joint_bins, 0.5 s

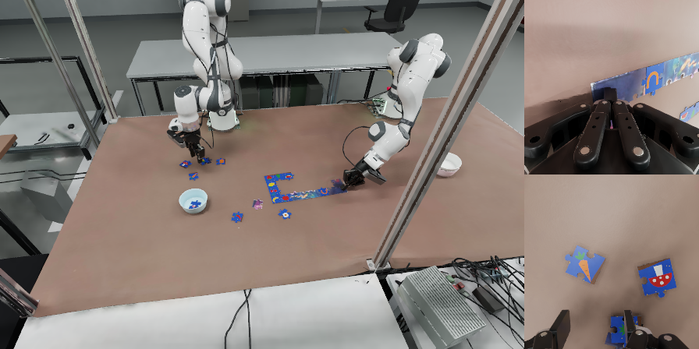R joints -17 -1 -4 -159 2 158 31, 364 -663 77, 0 -1 -100, -81 -59 0, 56. L joints -20 56 -22 -87 -29 157 -6, 587 7 16, 1 -57 -82, 1 -82 57, 0. Camera 1492 -486 987, -73 9 -68, 12 99 0

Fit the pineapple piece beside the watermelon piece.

128 130 129 104 132 154 125 162 128 128 128 128 128 128 128 0
